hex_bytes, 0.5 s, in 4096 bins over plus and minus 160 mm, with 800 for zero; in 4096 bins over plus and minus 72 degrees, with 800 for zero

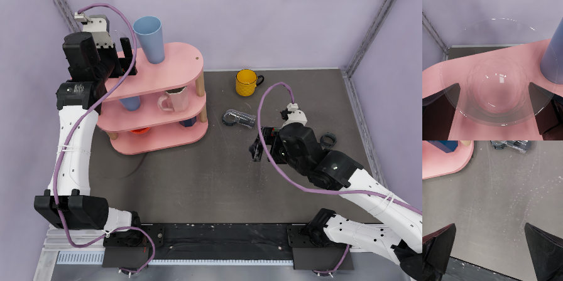R 137 725 382, -34 57 75, 92 36 15, 89. L -295 558 594, 1 31 95, 100 0 -1, 88. Camera 960, -3 87 49, 100 4 0

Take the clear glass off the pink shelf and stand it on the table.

8008008008008008000008057F77FE801805800018
